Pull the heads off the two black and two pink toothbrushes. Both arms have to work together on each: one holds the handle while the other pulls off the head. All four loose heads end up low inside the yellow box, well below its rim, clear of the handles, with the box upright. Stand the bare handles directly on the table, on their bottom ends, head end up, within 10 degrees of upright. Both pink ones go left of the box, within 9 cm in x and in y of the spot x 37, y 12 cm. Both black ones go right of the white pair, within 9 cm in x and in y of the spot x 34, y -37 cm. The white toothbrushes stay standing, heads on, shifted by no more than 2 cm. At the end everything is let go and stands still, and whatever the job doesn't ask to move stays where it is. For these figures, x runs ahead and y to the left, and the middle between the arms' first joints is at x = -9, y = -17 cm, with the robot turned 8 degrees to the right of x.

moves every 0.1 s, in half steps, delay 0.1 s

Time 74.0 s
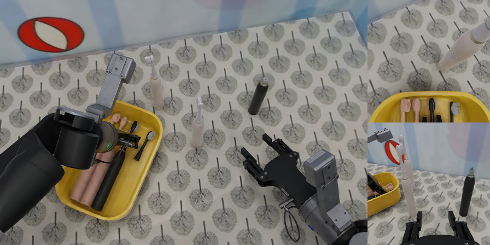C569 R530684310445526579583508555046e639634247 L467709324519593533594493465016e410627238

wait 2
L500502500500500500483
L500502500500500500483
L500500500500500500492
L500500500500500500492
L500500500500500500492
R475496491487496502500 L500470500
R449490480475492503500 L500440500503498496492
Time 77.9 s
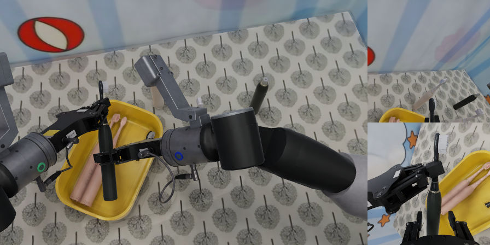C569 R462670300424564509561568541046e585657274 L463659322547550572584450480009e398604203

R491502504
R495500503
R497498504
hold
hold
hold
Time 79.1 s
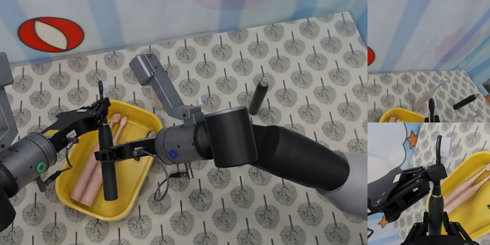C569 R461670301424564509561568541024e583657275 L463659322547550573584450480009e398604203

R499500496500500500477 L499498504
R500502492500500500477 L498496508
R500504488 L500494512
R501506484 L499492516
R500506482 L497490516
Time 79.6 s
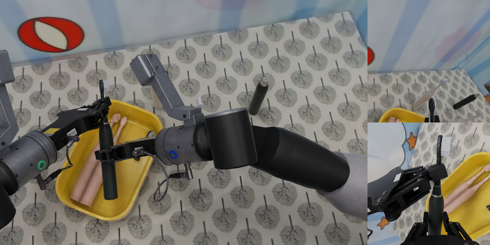C569 R461670301424564511562567540024e584657274 L463659322548551571584449480009e398605204

R498506477 L495488517
R497508473 L492484521
R498510469498494502490 L491482523
R498508471496494501490 L492484519
R501502494
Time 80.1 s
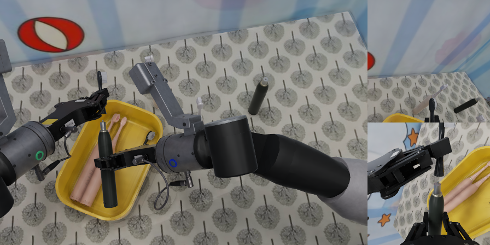C569 R461671297423564508561568541024e584658273 L462657325547550573584450480009e398606205

hold
hold
hold
R531506498513504498490 L503516486495506505492
R560510495523508496490 L507530473490510510492
R562516486521506498490 L507530473490508508492
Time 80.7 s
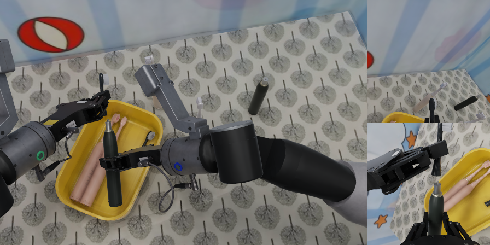C569 R467672298425563517563563545024e590658271 L463660323548554569585452478009e398606206

R562516484521506498490 L508530471490508510492
R568518485523508496490 L507534467487510512492
R560516483521508496490 L508528471490510510492
R562518486521506496490 L507530473490508510492
R569516491523506496490 L510534467487510512492
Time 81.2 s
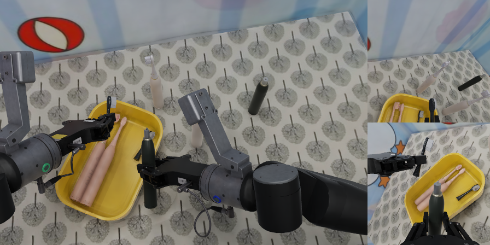C569 R484675297428558538568550553024e608656261 L464668315547566558588459476009e398606206

R563518492519506496490e562486455 L512530472490510510492
R562520496519508496490e558482454 L511528474490510510492
R567518503523510496490 L512532468488510510492
R561520500519506496490 L512528472490508508492
R560520504519506496490 L510530471490510510492
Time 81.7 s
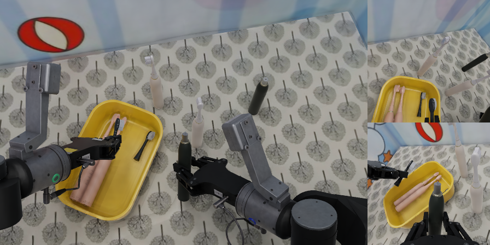C569 R498678299433552553573537557024e622651254 L466675309545575549589464473009e399608208

R567518513523508496490 L510534469489512512492
R559522510519506496490 L511530474490510510492
R561522512519506496490 L509534475490508508492
R565522521524508494490 L509540475490510510492
R562524518520508494490e528474473 L507542475488508510492
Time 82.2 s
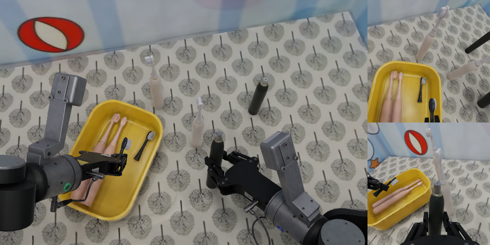C569 R515681305439538569579521558024e633642248 L468685301540584537590471468009e399612211

R557524523519508496490e521480476 L503548484490508508492
R561522534523510496490 L496558489490508508492e508536520
R551520532522508494490 L496552491490506508492e509534516
R535518541519508496490 L500546498493504505492
R521512549519508498490 L499542504495504503492
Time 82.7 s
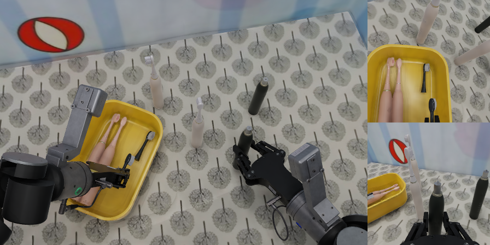C569 R526685314445525579583508555024e636639245 L467697300536589529590476464009e401617216

R515510548517506497490 L500540500493504503492
R512504541515504499490 L500532500
R509502528509504498490 L500520500
R503508517506502499490 L504518501
R500512512 L507520504
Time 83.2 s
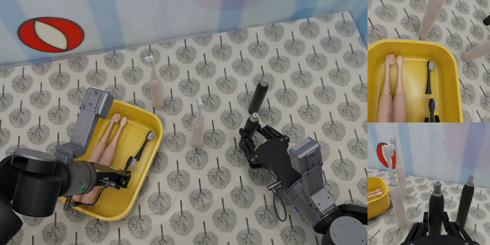C569 R528687321448519583585501553024e633642246 L467703301535590527590476464009e402621219

R502516511 L508520502
R500512508502502500490 L506518501
R499512506e492514490 L506516501
R499512504 L506514501
R501514504502500500490 L506514501
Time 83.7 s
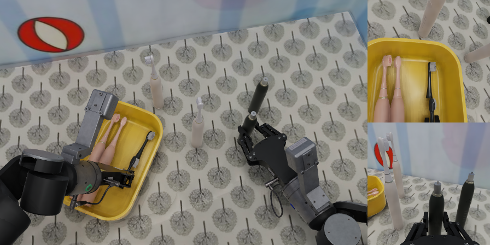C569 R528690323448518584585501552024e632645245 L468707302535590527590476464009e403623220

R501510504 L506512501
R502506502 L504508499
L502504498
L502502498
L502502498
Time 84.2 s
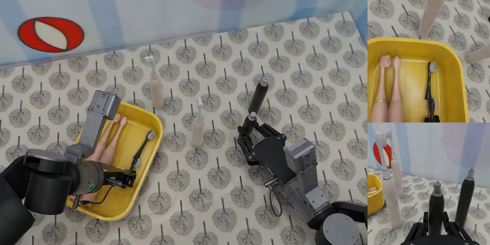C569 R528691323448517584585500553024e631645245 L469708302535590527590476464009e404624221

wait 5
R500502500500500498515 L500500498500500502514
R500502500500500498515 L500500498500500502508
R500500500500502500512 L502500498498502500505
hold
hold
hold
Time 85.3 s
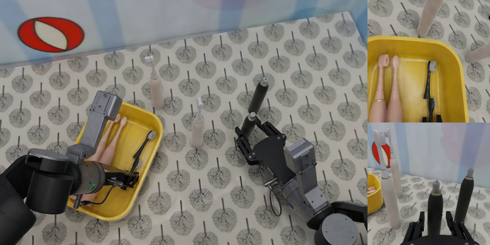C569 R528691324449517584586500552037e632645244 L469709302535590526590476464017e404623221

hold
R511492474 L489478506501500504500
R526484448500498500500 L478458510503500507500
R531486437 L472448517505500507500
R499482445489492502500 L476470540503498515500
R465474452482486507500 L479490565504498519500
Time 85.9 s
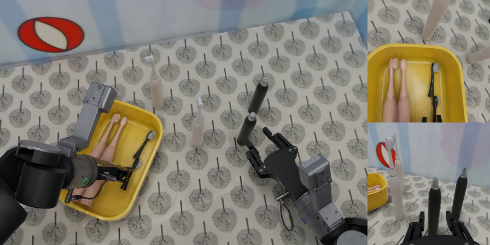C569 R531688312446520582584503555037e636640243 L463702307526593527592485464017e404623225

R453462460482486509500 L490498573507498518500
R448464465482486507500 L487506569505498517500
R441462470484484507500e496506499 L494512560503500517500
R441462476484486509500e492512498 L493514556503498515500e522498555
R441464480484488509500 L501522535501500506500e513492539
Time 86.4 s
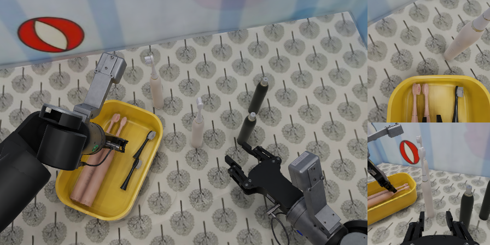C569 R518681305436529571576517562037e636639243 L461704322513595530594499465017e409627235

R434464481484486509500 L500528520
R436460485486486509500 L504534511
R436460485486486509500 L512520502504498499500
R436462485486486509500 L517508495507498497500
R439462488488488508500 L520502490507500497500e493490496
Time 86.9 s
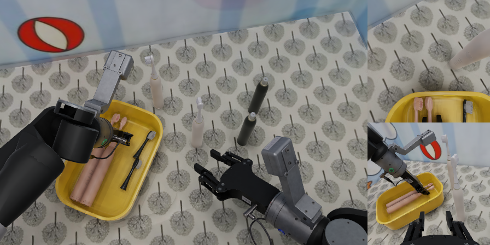C569 R501674298425535556566533568037e630646246 L464709324512593533594500465017e411627239

R460472496493494505500e475526505 L509502494e494486501
R468474498495494505500e477522502 L505500495502502500500
R469480494493494505500 L506498499504500499500
R471480492493494505500 L507498497
R474482495495496505500 L505500495
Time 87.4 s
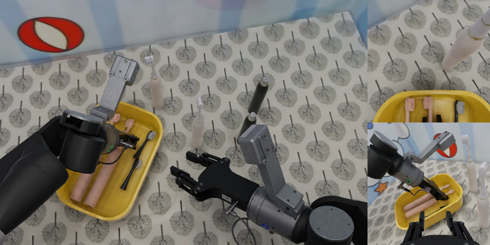C569 R493670296421536549561540569037e625651248 L465709324513592536594501465017e410626239

R480484498497496504500 L505500495502500498500
R484488499498496502500 L505500497
R487490502498498502500 L505502495
R488492500498498502500 L505502497
R488494500498498502500 L505502497502500498500
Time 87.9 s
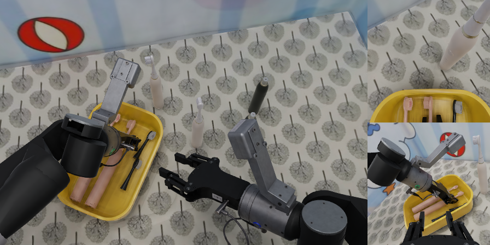C569 R489668295419537545558543569037e622653249 L466709324513592538594501465017e410627238

R488494500498498502500 L507500497
R491494502 L503502494
R497496504
R499498504
hold
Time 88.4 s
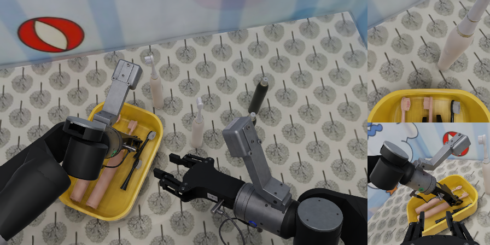C569 R488667295418536545557544569037e620654250 L467709323514591538594500465017e409626237

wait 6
L492498480496502501517
L481498462491502502517
L476498457481504504511
L477498461474506507500
L485496485485504505500
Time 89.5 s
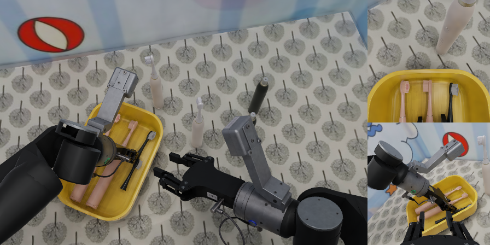C569 R488667295418536545557544569037e620654250 L463710314512596524592498462032e408624237

L490496490487504506500
L492498480480504506500e504476529
L491496486483504505500e504468533
L490496498493504505500
L493496496493502505500
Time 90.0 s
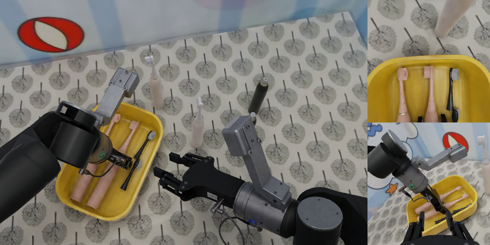C569 R488667295418536545557544569037e620654250 L461709310509599511591496460032e409619242

L496498491489502504500
L493498493489504502500e503470525
L493498493491504502500e503462527
L489496496491502506500
L494496497493502505500
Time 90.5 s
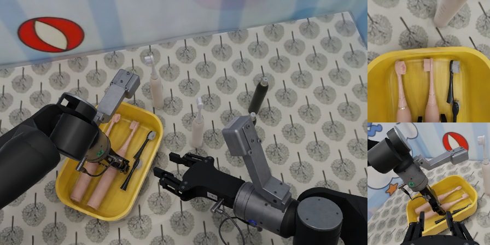C569 R488667295418536545557544569037e620654250 L459709306507600502591495458032e410615245

hold
Le500484508
Le500486508
L497498504
hold
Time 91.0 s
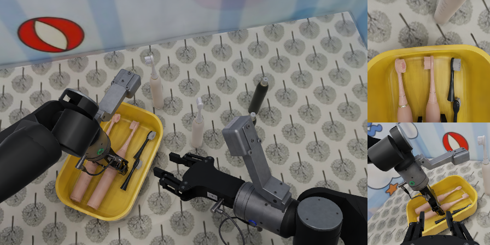C569 R488667295418536545557544569037e620654250 L459709306506600501590495458032e410613247

hold
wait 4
R500500500500500500493 L500498502500500500467
R500500500500500500493 L500498502500500500467
R500500500500500500495 L500500500500500500477
L502500500500500500477
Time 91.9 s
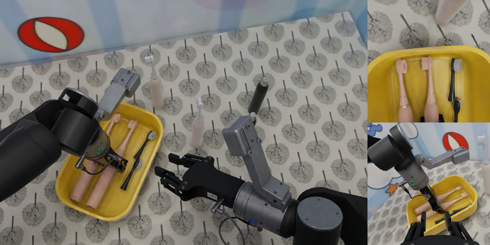C569 R488667295418536545557544569031e620654250 L459709306506600501590495458024e410612247

L502500500500500500477
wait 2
L500470500503498496490
L500440500505494495490
L497432506507494495490
L496430507512492492490e476454469
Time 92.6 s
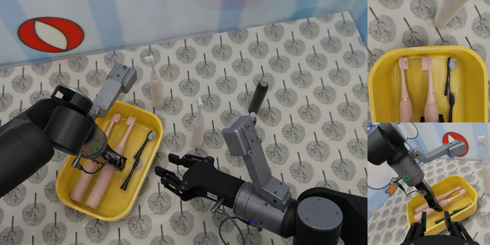C569 R488667295418536545557544569030e620654250 L460699306510599505592493461024e407608242

L495426505517488487490e472452456
L493440505514490491490
L494450501517486487490
L495448503522482482490
L489448502524480480490
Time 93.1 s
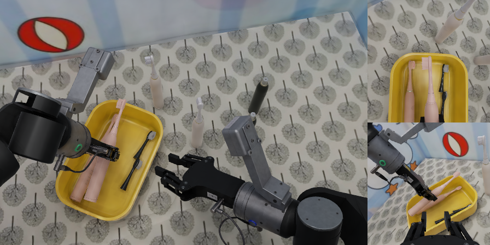C569 R488667295418536545557544569030e619655251 L458685308521595523595486472024e401602230

L491454502524480480490
R478488516496496501500 L492466498520482483490
R457478534491492504500 L492474498515484485490
R448466547493494507500 L494478499515486487490
R448468547493494505500 L492478500515486487490
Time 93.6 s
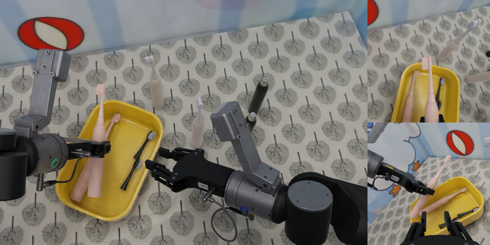C569 R481664300416538539554549569030e613656255 L457677309529587541596477482024e398601215

R446466546493494505500 L494478499515486485490
R448466547493494505500 L492478498517486487490
R448466545493494505500 L494480497515486487490
R446466546493494505500 L496482497515486487490
R446468545493492505500 L494482497515486487490
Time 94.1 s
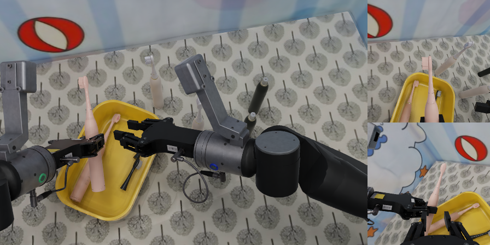C569 R468658310412538530548556568030e598659266 L456671310533575557594466490024e398600203

R446470545493492505500e432498534 L495482495513486486490
R446474545493494503500e433496530 L493482496513486486490
R450478537493496505500 L494484497513488488490
R466484526 L497490495507492493490
R473498515 L501498496
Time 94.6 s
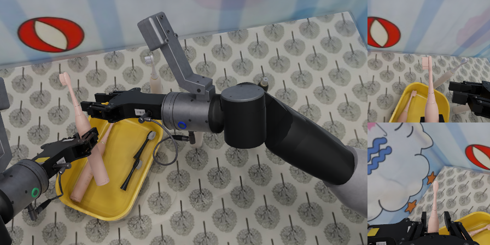C569 R456652320410537523542561566030e584657273 L454667310533565569590457496024e399598196

R470506508
R471508504
R477506504498498500500
R483506503
R485506503
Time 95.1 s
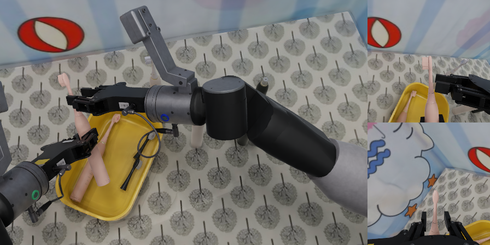C569 R450654322410537523542562566030e579656276 L454667310533564569590457496024e399598195

R485506501
R485504501
R487504502
R489504502
R494502501
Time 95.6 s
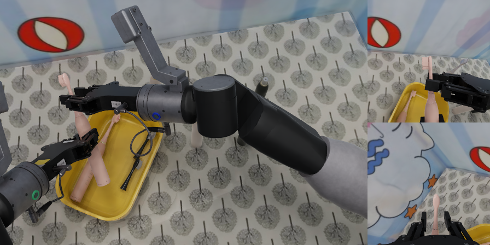C569 R447655322410537522542562566030e577656276 L455667310533564569590457496024e399598195

hold
hold
hold
R498500500500500500470
R498500500500500500470
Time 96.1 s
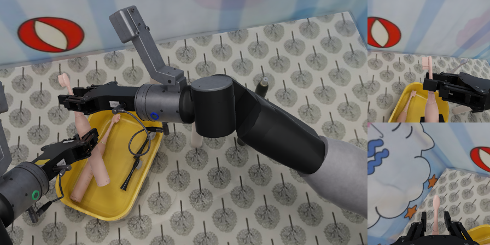C569 R447655322410537522542562566018e576655276 L455667310533564569590457496024e399598195

R500500500500500500482
R500500498500500502492
R500500498500500500492
R500500498500500500492
R500498502 L501502496
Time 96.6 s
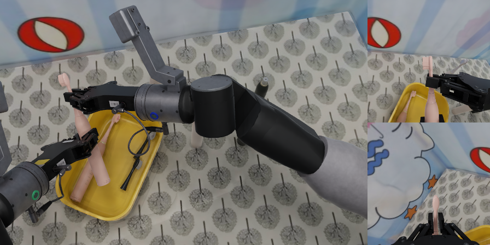C569 R446655323410537522542562566008e576655277 L454667310533564569590457496024e399598195

R497496506 L501504494
R496492509 L504506493
R498490512 L506510489
R499490514 L509510487
R501488516 L511514484
R500484520e503486517 L514516482
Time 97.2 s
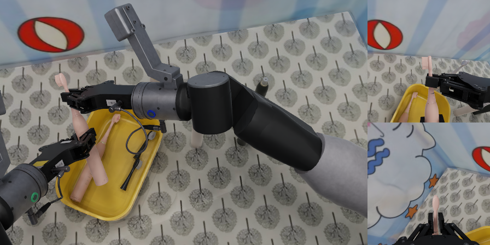C569 R445655322410538521541562567008e575654278 L453666310532563571591458496024e400598194

R499482524e502484519 L514518480
R502482523 L516516481494504497490
R504490511 L511510488
hold
hold
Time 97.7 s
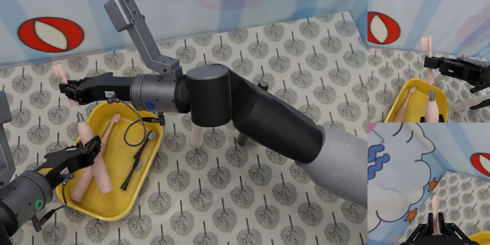C569 R445652326410537522542562566008e575653280 L456669307534564569590457496024e400597191

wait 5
L473496491513496507490
L446492483524492513490
R506524479494498487492 L440496476524490513490
R512546460490496476492 L441494476524492511490
R507530465493496482492 L463498482515494507490
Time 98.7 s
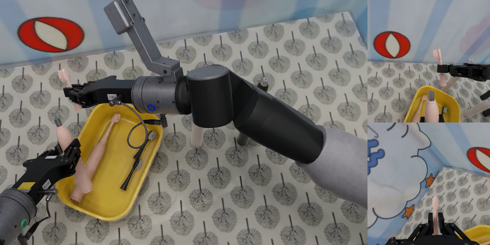C569 R447658322414547520548560564008e575653280 L443666303524552582594467493024e403595184

R507532463493494482492 L460502486515494507490
R511544453491494474492e489494504 L453496489522494511490
R505532462494496480492 L460504488515494507490
R505528464493496482492 L465508493515494507490e496490509
R513542456491494474492 L455504499522494511490e492494521
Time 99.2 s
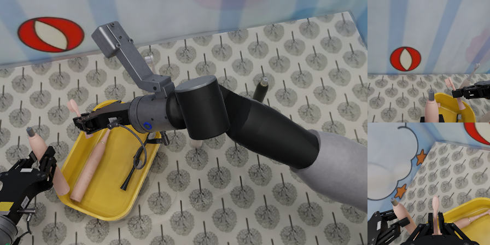C569 R451668312425565513557555561008e572652280 L433665302516537591597477493024e404593181

R505530464494494480492 L468510496515496509490
R505532466493496482492e491484515 L471516502515494509490
R512546458491496474492e490478520 L465512512522494511490
R512534472496496479492 L474516507515496507490
R507532473496496481492 L475520511515496507490
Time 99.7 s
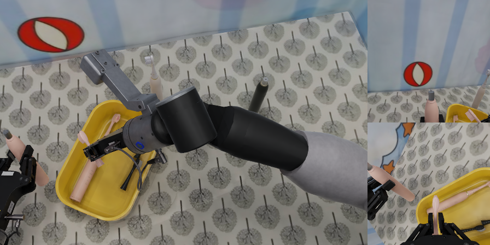C569 R454677303438578505565547560008e569649283 L424668303508523597599486495024e401595189

R512546462490496476492 L469518521522494511490
R505538466492496480492e491470527 L479520514515496507490
R504540470494496480492e491462533 L483522515513498507490
R511552476497496475492 L473518521520496510490
R507550473496496479492 L478522520517496509490
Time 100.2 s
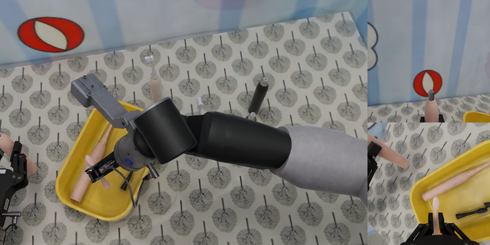C569 R456689293454589497571539558008e564645286 L416671308502506600600495498024e399603201

R501550476495496485492e479478514 L482534517513496507490
R500556480495498485492e482472517 L484538517513498505490
R504552491499498485492 L487540514511500506490
R502534492500498492492 L492528509507498504490
R499528496 L497528506e507532505
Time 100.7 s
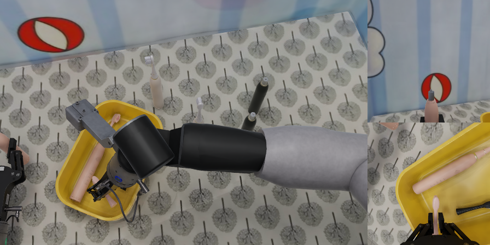C569 R456699289463593493574534558008e560642287 L412679311500497600600500500024e399612211

R498528498e496486509 L501526504e506530499
R501528496e498484512 L498526500
R502522509 L502520500
R501518506 L501514504
R500516502 L499512504
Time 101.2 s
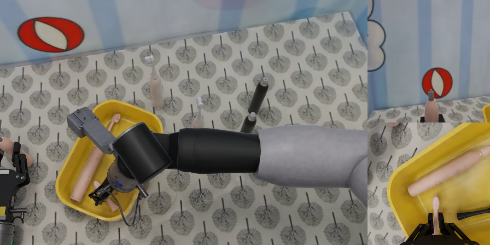C569 R456705289464593493574533559008e560641288 L412684311500497600600500500024e401617212

R500516500 L502512502e505516493
R500516498 L502512502e504518489
R500516498 L498514500
R500510498e495492505 L500508500
R500506500e495490505
